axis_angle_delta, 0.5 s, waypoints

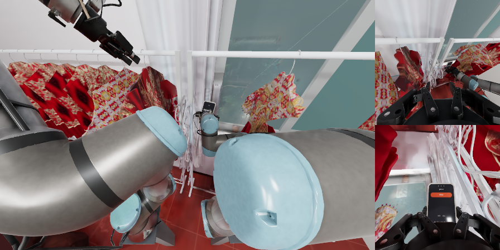R 516 -122 1395, 88 -11 -46, 20 97 16, 80. L 393 212 1753, 38 -48 -79, -59 -79 20, 58. Camera -113 -5 1851, 75 2 -66, 0 -100 -3

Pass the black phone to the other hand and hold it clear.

right position: -12.0 8.3 18.0; rotation: 0.66 -0.31 0.68 12.2; gripper: 3.9
left position: -1.7 -10.3 -10.6; rotation: -0.40 -0.24 -0.88 37.0; gripper: 3.5
